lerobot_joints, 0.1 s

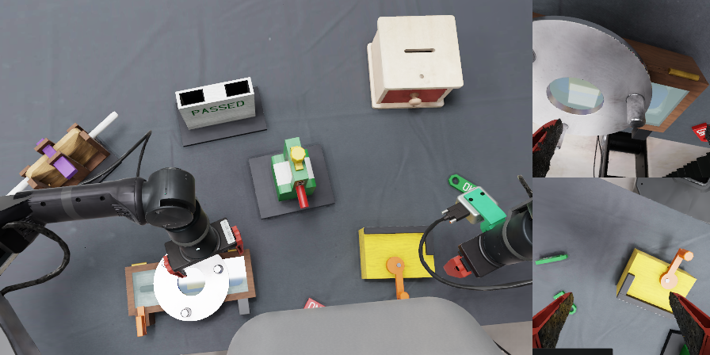R joints 40 119 -24 2 -91 77, 208 -271 187, -8 0 -100, -32 95 3, 98. L joints -23 144 -52 0 84 -107, 252 154 102, -33 -10 -94, 28 -96 0, 98. Camera 211 64 921, 22 -3 -98, -12 -99 0
{"right_j1.pos": 40.0, "right_j2.pos": 118.7, "right_j3.pos": -23.7, "right_j4.pos": 2.4, "right_j5.pos": -90.8, "right_j6.pos": 76.7, "right_grip.pos": 100, "left_j1.pos": -23.4, "left_j2.pos": 143.6, "left_j3.pos": -51.8, "left_j4.pos": 0.4, "left_j5.pos": 84.1, "left_j6.pos": -107.1, "left_grip.pos": 100}

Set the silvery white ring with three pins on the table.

{"right_j1.pos": 39.7, "right_j2.pos": 118.4, "right_j3.pos": -23.3, "right_j4.pos": 2.1, "right_j5.pos": -90.9, "right_j6.pos": 76.8, "right_grip.pos": 100, "left_j1.pos": -23.2, "left_j2.pos": 143.7, "left_j3.pos": -51.8, "left_j4.pos": 0.3, "left_j5.pos": 84.1, "left_j6.pos": -107.2, "left_grip.pos": 100}
